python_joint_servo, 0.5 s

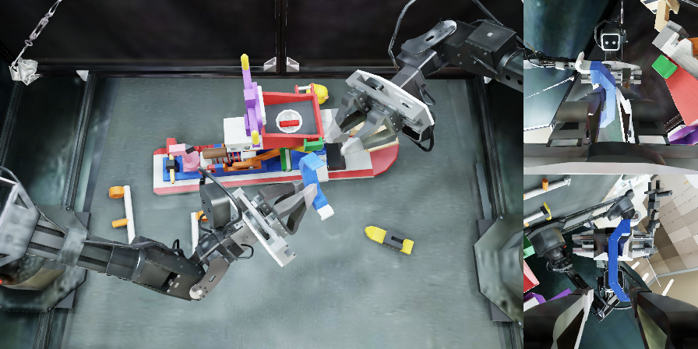R joints -53 6 19 76 90 97, 141 -89 264, -67 70 -25, -70 -48 52, 31. L joints -9 17 29 -53 -71 3, 82 -45 231, 64 -75 15, 70 49 -52, 10. Camera -127 -7 849, 35 5 -94, 3 -100 -4
right.servo_j([-0.933, 0.096, 0.331, 1.320, 1.564, 1.690])
right.gripper.move(0.031)
left.servo_j([-0.164, 0.297, 0.511, -0.933, -1.243, 0.052])
left.gripper.move(0.010)

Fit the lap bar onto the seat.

right.servo_j([-0.893, 0.092, 0.351, 1.344, 1.530, 1.697])
right.gripper.move(0.030)
left.servo_j([-0.162, 0.305, 0.503, -0.928, -1.240, 0.050])
left.gripper.move(0.000)
